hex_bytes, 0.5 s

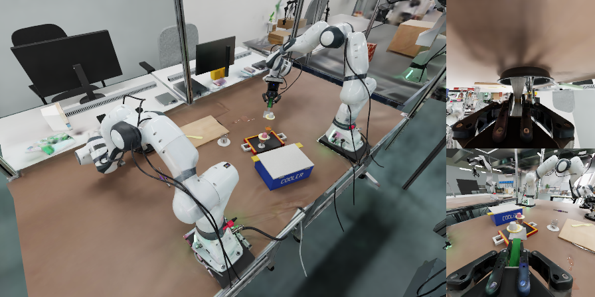R 323 820 1268, -22 38 -90, -97 -1 23, 20. L -496 888 965, 55 39 73, -80 -1 61, 20. Camera 964, 0 70 72, 100 0 0

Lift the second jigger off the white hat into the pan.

8017FD802800800800FFF865803877800800800FF9
